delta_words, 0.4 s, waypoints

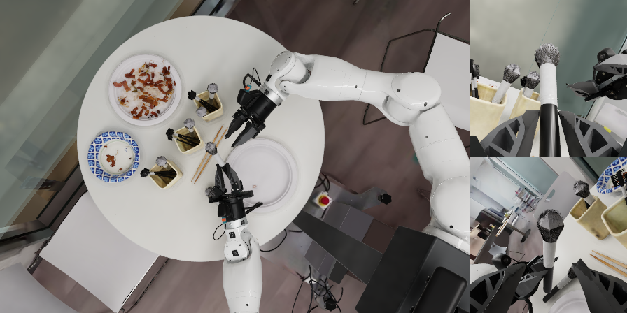R -14 906 102, -64 25 -72, -32 77 55, 46. L -37 953 24, -23 -7 97, 90 -41 18, 17. Camera 1112, 0 100 6, 100 0 0

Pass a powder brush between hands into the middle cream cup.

R left 39 down 15 near 43 tipaway 0 open 1 L left 1 near 1 tipaway 0 close 17
